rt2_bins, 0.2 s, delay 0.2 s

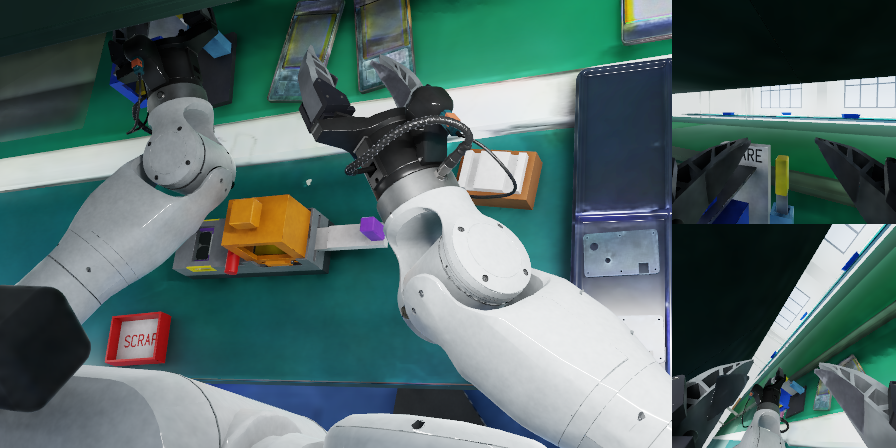R 415 22 234, 85 52 10, 37 -45 -81, 79. L 597 372 177, 91 38 18, 39 -92 0, 79. Camera 19 -339 817, 32 48 -82, 17 -88 -45

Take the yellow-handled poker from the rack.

0 120 131 112 129 145 127 0 128 128 128 128 128 128 0
